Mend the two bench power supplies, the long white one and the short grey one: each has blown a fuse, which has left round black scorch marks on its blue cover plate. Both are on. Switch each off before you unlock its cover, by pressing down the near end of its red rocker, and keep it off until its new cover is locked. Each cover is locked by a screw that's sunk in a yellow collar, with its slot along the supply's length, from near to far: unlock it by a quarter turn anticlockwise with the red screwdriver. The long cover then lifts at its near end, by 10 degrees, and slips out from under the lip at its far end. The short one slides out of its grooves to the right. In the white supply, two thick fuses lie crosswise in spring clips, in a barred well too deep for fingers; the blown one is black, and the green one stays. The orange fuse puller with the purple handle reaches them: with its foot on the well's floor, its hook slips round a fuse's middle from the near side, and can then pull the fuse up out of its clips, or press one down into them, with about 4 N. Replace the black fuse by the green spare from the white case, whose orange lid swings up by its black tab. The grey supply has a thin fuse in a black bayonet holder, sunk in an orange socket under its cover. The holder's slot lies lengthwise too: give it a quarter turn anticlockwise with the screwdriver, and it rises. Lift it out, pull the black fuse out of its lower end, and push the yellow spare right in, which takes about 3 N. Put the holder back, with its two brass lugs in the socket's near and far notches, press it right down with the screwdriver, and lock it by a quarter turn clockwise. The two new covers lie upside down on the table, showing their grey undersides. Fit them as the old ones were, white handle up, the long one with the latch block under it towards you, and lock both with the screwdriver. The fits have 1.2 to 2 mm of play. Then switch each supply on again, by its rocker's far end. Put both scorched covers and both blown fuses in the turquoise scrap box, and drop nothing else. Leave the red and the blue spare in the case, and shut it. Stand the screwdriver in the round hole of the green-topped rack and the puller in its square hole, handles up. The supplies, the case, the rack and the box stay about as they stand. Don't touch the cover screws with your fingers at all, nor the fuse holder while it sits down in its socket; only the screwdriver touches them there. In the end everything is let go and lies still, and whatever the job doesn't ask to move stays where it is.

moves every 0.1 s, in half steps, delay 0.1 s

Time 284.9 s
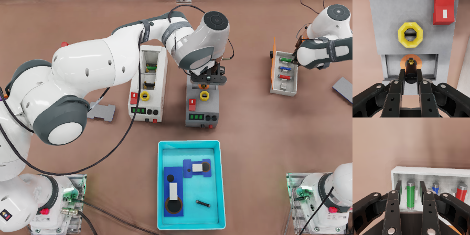C571 R631753407503599513482513403031e641611313 L525728368500600502400500504020e426629304

L502518502
L502516502
L502514500
L502510500
L502506502
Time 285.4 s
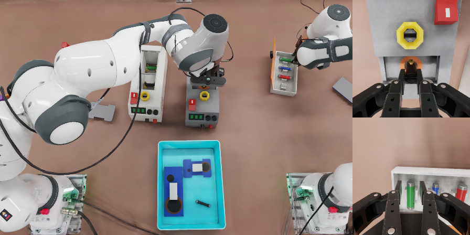C571 R631753407503599513482513403031e641611313 L525730368500600502400500504020e427630304

hold
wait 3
L502510500
L502516500
L502520500
L502522500
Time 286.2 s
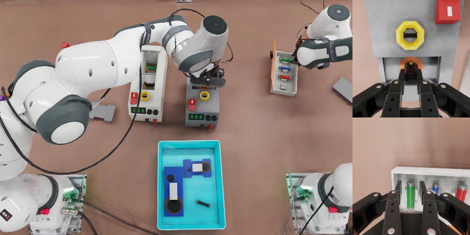C571 R631753407503599513482513403031e641611313 L525732368501600502400500504020e427630305

L502520500
L500514500
L500512500
L500512500
L500510500
